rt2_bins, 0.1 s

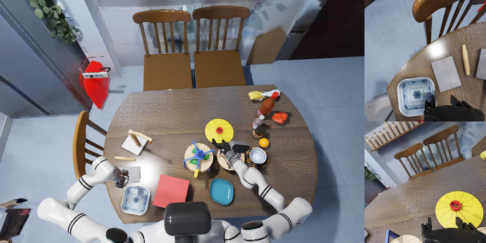R 462 -219 145, 77 25 -59, 0 -92 -40, 60. L 270 295 170, 0 0 -100, 94 -33 0, 42. Camera 71 -10 1302, 42 -1 -91, -5 -100 -2

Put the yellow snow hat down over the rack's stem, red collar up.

0 135 124 120 119 128 129 17 128 128 128 128 128 128 88
